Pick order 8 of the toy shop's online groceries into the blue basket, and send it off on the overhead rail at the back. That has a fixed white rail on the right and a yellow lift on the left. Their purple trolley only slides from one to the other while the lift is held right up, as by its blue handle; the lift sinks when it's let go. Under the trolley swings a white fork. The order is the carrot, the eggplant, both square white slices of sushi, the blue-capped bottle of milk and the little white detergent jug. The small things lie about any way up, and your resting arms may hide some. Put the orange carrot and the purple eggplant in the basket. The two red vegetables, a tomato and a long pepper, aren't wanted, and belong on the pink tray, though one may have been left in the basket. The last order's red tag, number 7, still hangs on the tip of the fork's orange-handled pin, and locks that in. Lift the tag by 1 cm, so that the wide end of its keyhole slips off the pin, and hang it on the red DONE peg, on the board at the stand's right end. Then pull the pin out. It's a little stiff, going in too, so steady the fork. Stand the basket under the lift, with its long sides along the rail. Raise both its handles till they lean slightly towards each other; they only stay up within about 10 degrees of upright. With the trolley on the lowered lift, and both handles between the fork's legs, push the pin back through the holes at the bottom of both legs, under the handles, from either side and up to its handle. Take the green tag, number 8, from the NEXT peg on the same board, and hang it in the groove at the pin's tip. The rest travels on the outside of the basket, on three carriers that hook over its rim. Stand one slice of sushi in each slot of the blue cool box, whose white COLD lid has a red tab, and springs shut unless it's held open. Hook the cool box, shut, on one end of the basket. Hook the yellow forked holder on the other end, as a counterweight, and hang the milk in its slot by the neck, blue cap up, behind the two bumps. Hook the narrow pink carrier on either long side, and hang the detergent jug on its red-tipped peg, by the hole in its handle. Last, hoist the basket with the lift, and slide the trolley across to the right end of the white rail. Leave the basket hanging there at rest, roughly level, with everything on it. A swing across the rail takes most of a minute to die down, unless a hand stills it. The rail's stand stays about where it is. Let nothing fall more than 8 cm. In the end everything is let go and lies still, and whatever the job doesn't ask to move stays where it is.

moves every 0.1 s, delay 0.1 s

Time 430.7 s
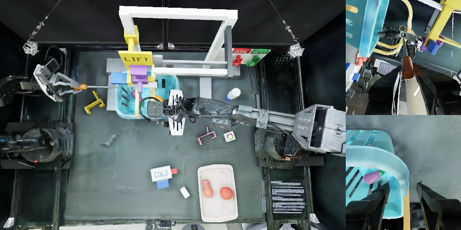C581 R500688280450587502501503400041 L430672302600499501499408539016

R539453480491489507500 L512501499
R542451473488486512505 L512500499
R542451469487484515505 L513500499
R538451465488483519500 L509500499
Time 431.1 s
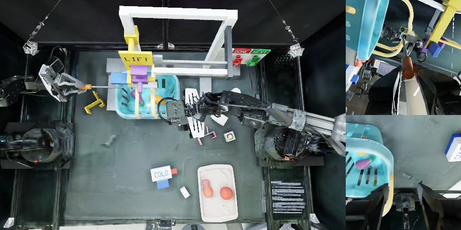C581 R513670272440578483519494402045 L433673302600499501499408539016

R536450463489483521500 L505500499
R533470464488485519500
R532489464487486516500
R525527473486491504500 L502500498
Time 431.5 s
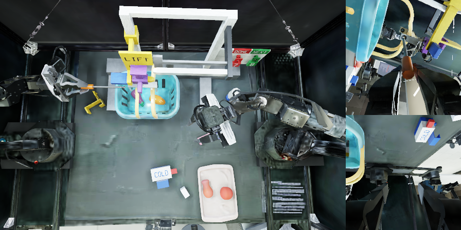C581 R524657260429559461541490409045 L434673302600499501499408539016

R519553481487496494500
R518569485487499488500
R520573484488499485500
R526572483488500485500
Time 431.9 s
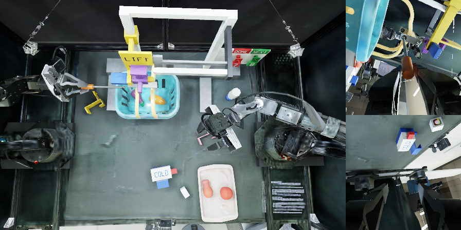C581 R530675254436559451544475414045 L434673302600499501499408539016

R530570481488500485500
R537567478487501484500
R541564476487501484500
R522545489490505494500
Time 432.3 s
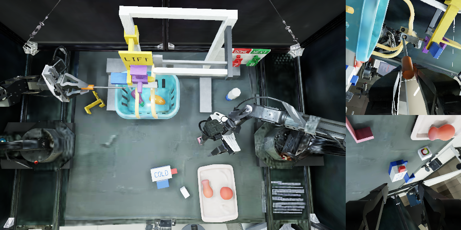C581 R541697248446562443539458418045 L435673302600499500499408539016

R502527504492510503500
R479502521496513513500
R465486531499514518500
R460474538502514521500
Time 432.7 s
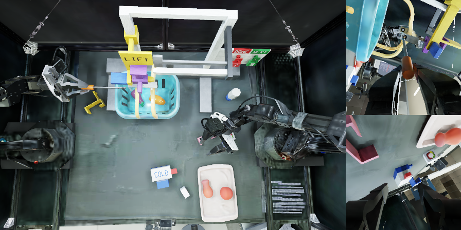C581 R535699253432552448534460415045 L435673302600499500499408539016

R458468543504514522500
R461466548506515522500
R464466550507516522500
R468465552507516521500
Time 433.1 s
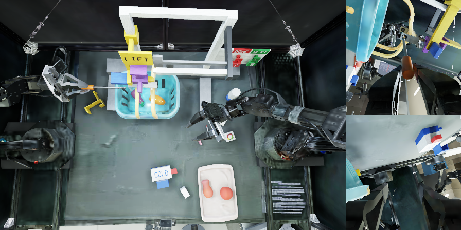C581 R520687269413534465528477407045 L435673302600499500499408539016

R472464554508517520500
R477463556509518519500
R480463558510518519500
R480467554509517517500
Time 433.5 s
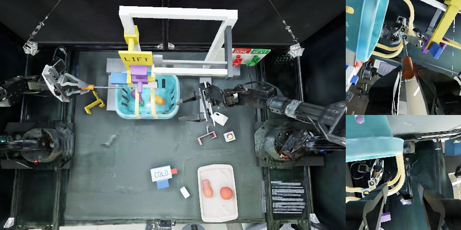C581 R511674288402514487512494401045 L435673302600499500499408539016

R478470550508516515500
R475480532505510510500
R474489517502505506500
R482498505
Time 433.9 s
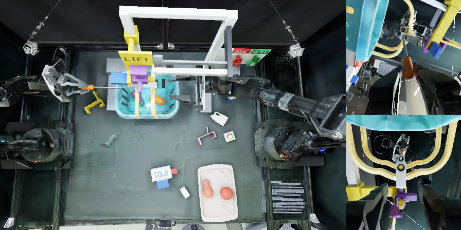C581 R503666302400501503497502400045 L435673302600499500499408539016

R490501498
R497501498
R499501498
R499502497
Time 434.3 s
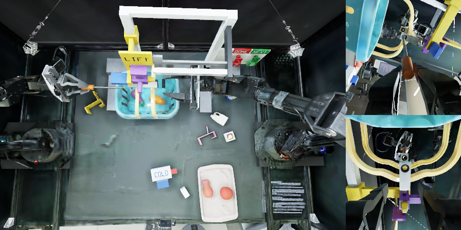C581 R500665302400500503497502400045 L435673302600499500499408539016

R499502497
R499502497
R499502497
R499502497
R499501497
R499501497
R499501497
R499502496
R499502496
R499501497
R494502496
R488502497
R490501496
R490502495
R490501497
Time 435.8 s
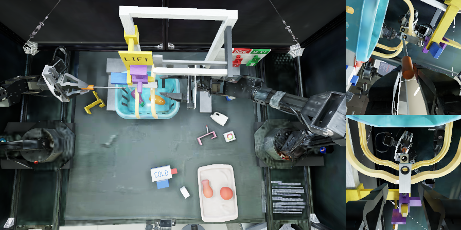C581 R497665302400500503497502400045 L435673302600499500499408539016

R489502496
R492502496
R493502496
R492501497
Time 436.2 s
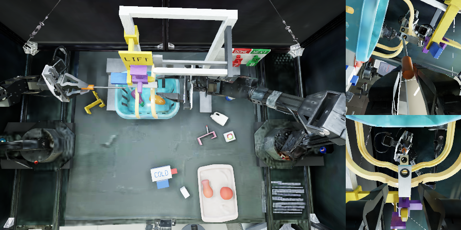C581 R495665302400500503497502400045 L435673302600499500499408539016

R491501496
R492501496
R494500496
R497501496
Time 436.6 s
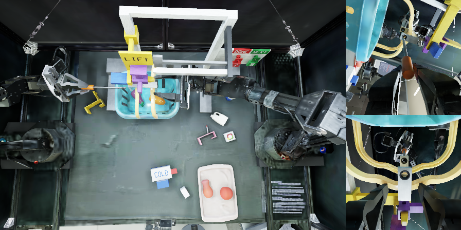C581 R492665302400500503497502400045 L435673302600499500499408539016

R499502496
R499502497
R499502496
R499502496
R499501496
R499501496
R499501496
R499501497
R499501497
R499501496
R499501497
R499501497
R499501496500499500460
R499501496500499500460
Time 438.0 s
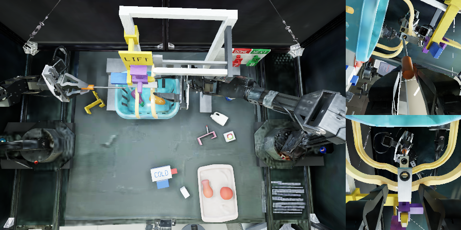C581 R492666302400500503497502400032 L435673302600499500499408539016

R499500496500499501468
R499500496500499501481
R499500496500499501481
R499500496500499501481
R499500496
R500501496
R500501496
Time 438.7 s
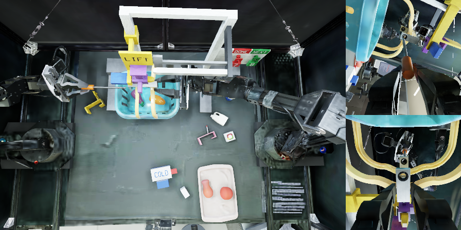C581 R492666302400500504496501400019 L435673302600499500499408539016

R499500496
R499500496
R500501496
R500501496
R499501495
R499501496
R499500496
R500501495
R500500495
R499500496
R501506491500498493490 L494500501
R502512486500498486490 L490500501
R503519482500499480490 L485499502
R503526478501498478490 L484499503
R504532476501498476490 L490499503
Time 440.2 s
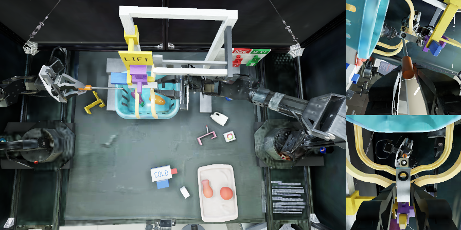C581 R493665301401514505495501400020 L431673301600499500499408539016

R504537473501496474490 L496500503
R505541469502495473490 L504500502
R505541467503494473490 L508500501
R505542465504493473490 L512500501
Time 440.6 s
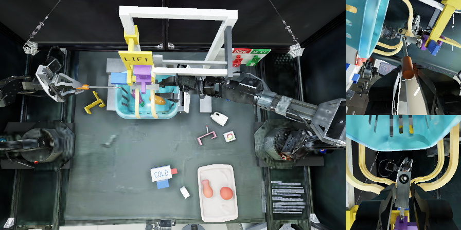C581 R494670299408537508491498400020 L431672302600499501499408539016

R505543462504491473490 L513500500
R506546461504490473490 L509500500
R506546460504489472481 L504500500
R507529476505494476500
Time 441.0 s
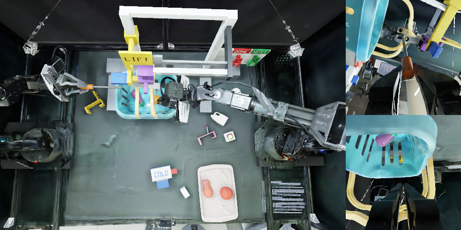C581 R496682287422563502497499400000 L434672302600499500499408538016

R506522486505496478500
R500500500500500500500 L500500500
R500500500500500500500
R501500503
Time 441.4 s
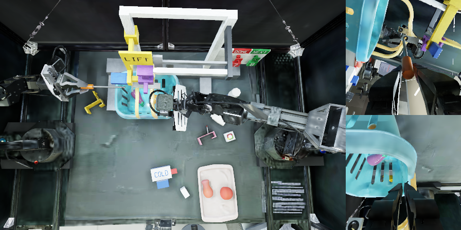C581 R496685284430572501499501400000 L434672302600499500499408538016

R504502503
R503501501
R503501501
R503501501
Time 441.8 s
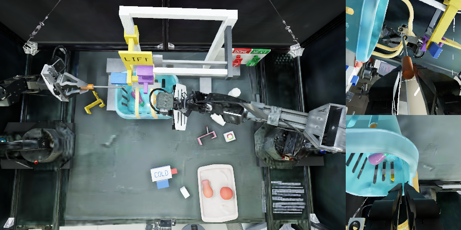C581 R496686285431572502498500400000 L434672302600499500499408539016

R502502500
R502500501
R503501501
R502501501
R503501501
R503502501
R502500501
R502500501
R510494501
R518488501
R520485506507505505500
R517485512514509509500
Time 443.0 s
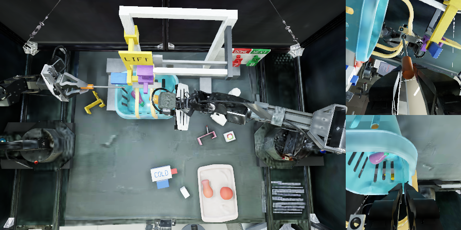C581 R500682286430571505496502400000 L434672302600499500499408539016

R513486514518510515500
R511486511519507518500
R510489512515505517540
R508492507509502514540
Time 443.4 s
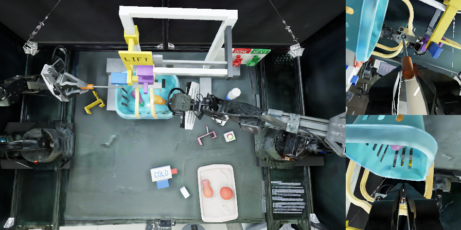C581 R503677291420556524483518403005 L434672302600499500499408539016

R509491508508499517536
R510489511507495522516
R512486515506493525505
R513487515500490524500
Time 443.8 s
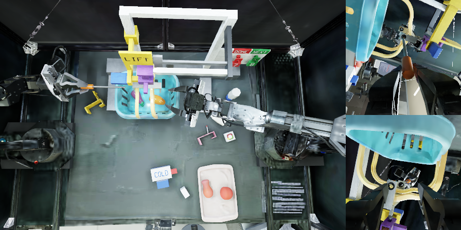C581 R505671296408528527478519404045 L434672302600499500499408539016

R513492512496487522500
R512495511493484518500
R511498509491482516500
R499501506492487510500
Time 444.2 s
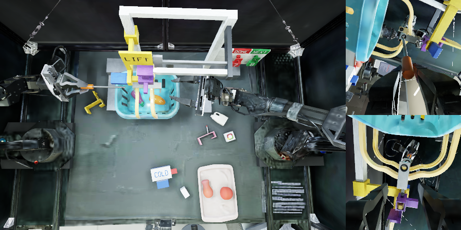C581 R508666300401505510491506401045 L434672302600499500499408539016

R487500503496492505500
R487502498498496501500
R493503497
R497503497
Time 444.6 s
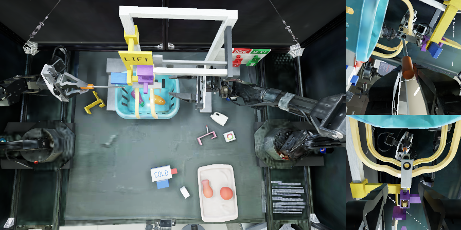C581 R505665302400500504496503400045 L434672302600499500499408539016

R498503497
R499504497
R499504496
R499503497
R499504496
R499504497
R499504496
R499504497
R499504496
R499504497
R499503497
R493503497
R488504496
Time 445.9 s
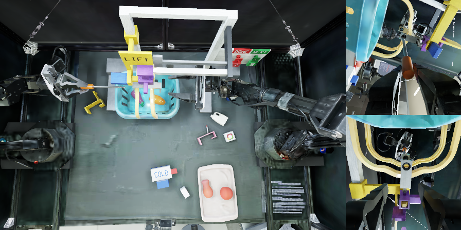C581 R504665302400500504496503400045 L434672302600499500499408539016

R490504497
R490503496
R490503498
R489503497
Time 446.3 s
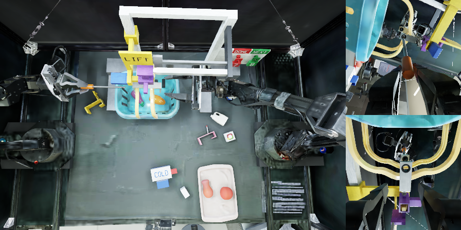C581 R501665302400500503497502400045 L434672302600499500499408539016

R493504497
R493503497
R493503498
R491503498
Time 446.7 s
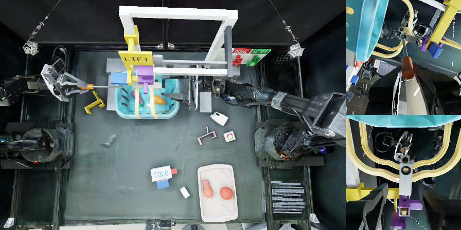C581 R498665302400500503497502400045 L434672302600499500499408539016

R491503497
R494503497
R497503497
R499503497
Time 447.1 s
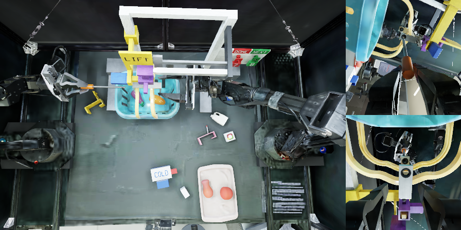C581 R497665302400500503497502400045 L434672302600499500499408539016

R499503498
R499503498
R499504498
R499503498
R499503497
R500502497
R499503498
R499502497
R499502497
R499502497
R499502497
R499502497
R499502497
R499502497
R500503498
R500502499
hold
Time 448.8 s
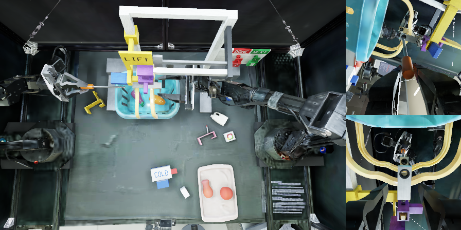C581 R496666301400500503497502400045 L434672302600499500499408539016

hold
hold
hold
hold
R500502499
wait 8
R501501500500500501460
R501501500500500500460
R501501500500500500468
R501501500500500500481
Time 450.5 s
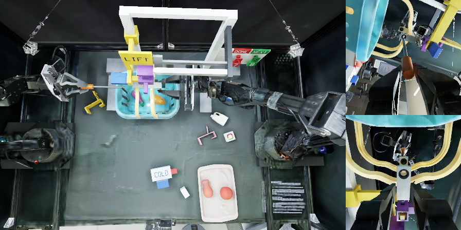C581 R496666301400499503497502400020 L434672302600499500499408539016

R501502500500500499481
R501501500500500499481
R501502500
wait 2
R501501501
hold
R499500501500500498490
R496500502501500497490
R494499502502500496490
R494499502502501495490
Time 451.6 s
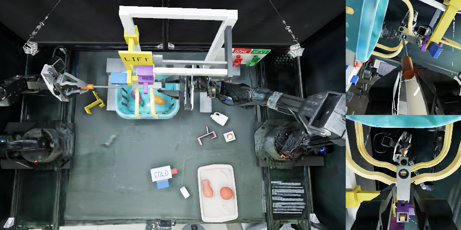C581 R495666302400502503497504400020 L434672302600499500499408539016

R495498500501500497490
R497498500
R498497500
R498497500
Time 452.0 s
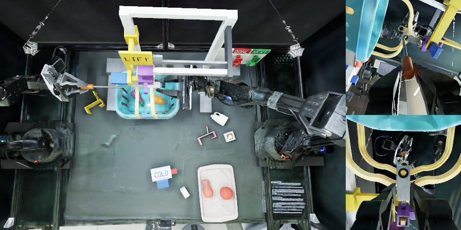C581 R495666302400505503497504400020 L434672302600499500499408539016

R498497500
R498497499
R498497500
R498497500
R498497500
R498497500
R498497500
R499498500
R499498499
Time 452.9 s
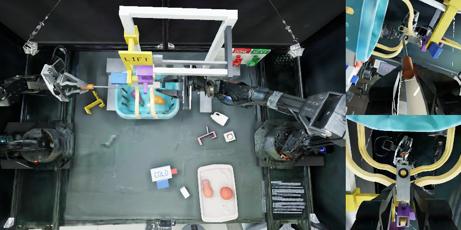C581 R494666302400505503497505400020 L434672302600499500499408539016

R499498499
R500498500
R499498500
hold
R499498500
R499498499
R500498500
R499498499
R500498500
hold
R500498500
R500498500
R500498500
R500498500
R500498500
R502499500500500501490
R504498498499500503490
R507497500498500505490
R509500500498500504490
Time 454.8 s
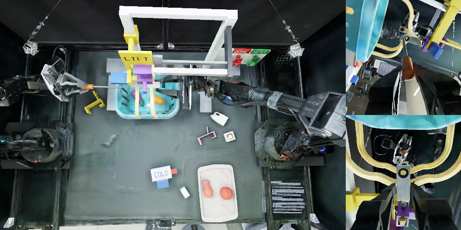C581 R494665302400503502498503400020 L434672302600499500499408539016

R508502501
R506503501
R505504501
R505505502
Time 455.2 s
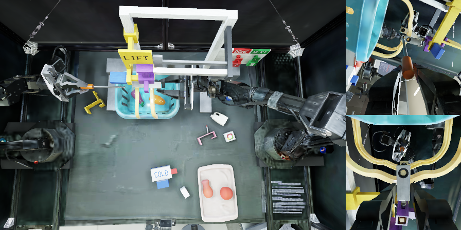C581 R495664301400500502498502400020 L434672302600499500499408539016

R504504502
R504504502
R504504502
R504504502
R504504502
R504504502
R503502501
R502501501
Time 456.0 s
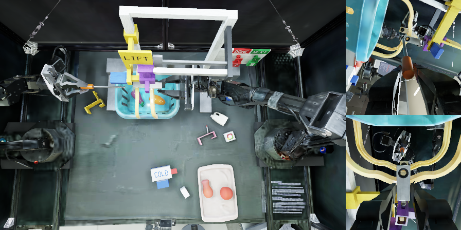C581 R496665301400500502498502400020 L434672302600499500499408539016

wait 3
R499500501
R497500501
R496500501
R494499502
R492499502
R491498501
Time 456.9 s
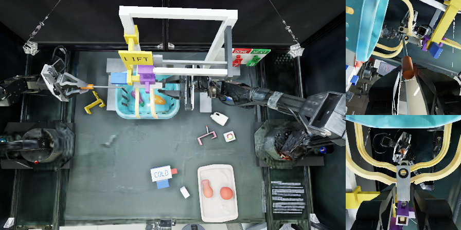C581 R496666302400501503497502400020 L434672302600499500499408539016

R491497500
R490497500
R491496499
R493496499
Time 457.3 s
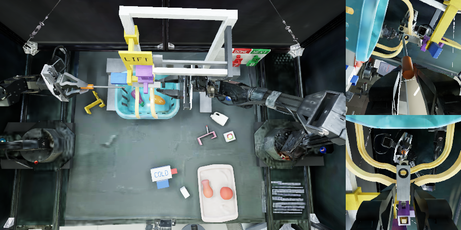C581 R495666302400501503497502400020 L434672302600499500499408539016

R495497499
R495496499
R495497500
R495497499
R495496499
R495497499
R495496499
R495496499
R495497499
R495497498
R495497499
R495497498
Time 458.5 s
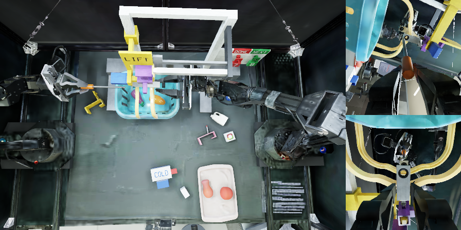C581 R494666302400501503497502400020 L434672302600499500499408539016

R496497499
R496498499
R497497499
R497497499
R497497499
R497497499
R496497499
R497498499
R498498499
hold
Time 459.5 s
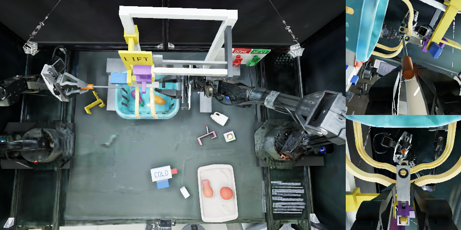C581 R493665302400500503497502400020 L434672302600499500499408539016

R498499499
R498499499
R498499499
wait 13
R501500501500500500509
R502501501
R502502501
R502501502
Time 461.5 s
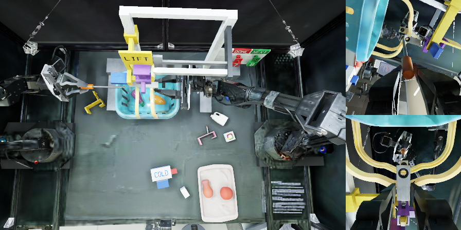C581 R493665301400500502498502400020 L434672302600499500499408539016

R503501501
R504500501
R505499501
R506501501
R507499500
R508499500
R507499499
R506497500
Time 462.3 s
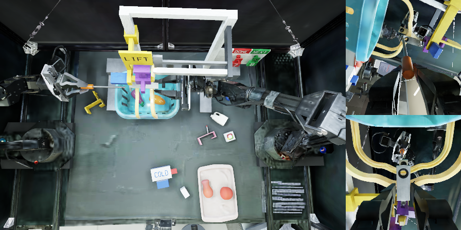C581 R493666301400500502498502400020 L434672302600499500499408539016

R506498501
R506498502
R506498501
R505499502
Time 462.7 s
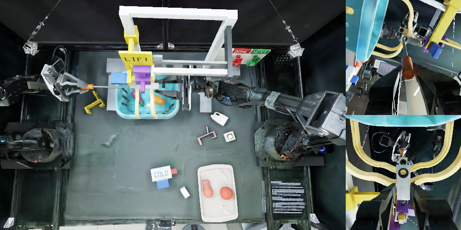C581 R494665301400500502498503400020 L434672302600499500499408539016

R504499502
R504499501
R504500502
R504500502
R504500502
R504500502
R504500502
R503501502
R502500501
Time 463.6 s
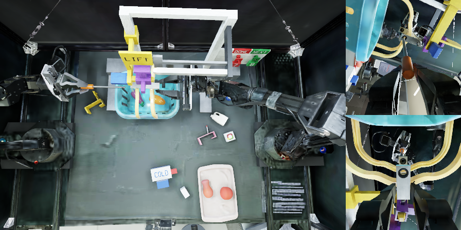C581 R494665301400500502498503400020 L434672302600499500499408539016

hold
hold
hold
hold
R501502501
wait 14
R501501500500500500490 L502499500
R502501500 L505497500500500501490
R503501501 L506495500500501502490
R502501501 L507496500
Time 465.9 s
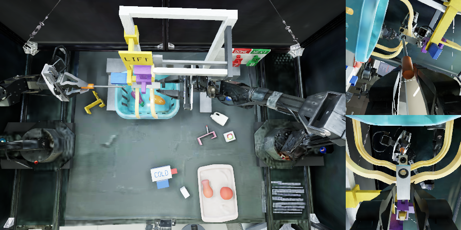C581 R495665301400500502498502400020 L435672302600500500500408540016

L508497500
L507498501
L504497501
L502498501
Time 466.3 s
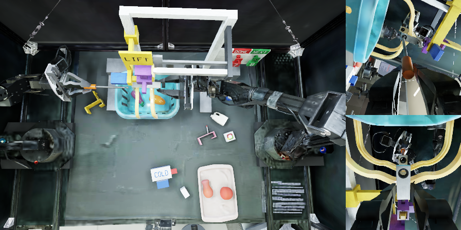C581 R495665302400500502498502400020 L437672302600500500500408540016

L501498501
L501498501
L501498500
L501498501
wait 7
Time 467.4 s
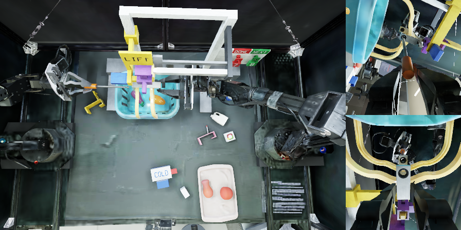C581 R495665302400500502498502400020 L438671302600500500501408539016

hold
L501500500
L502500500
L503500500
L503500500
L503500501
L504500500
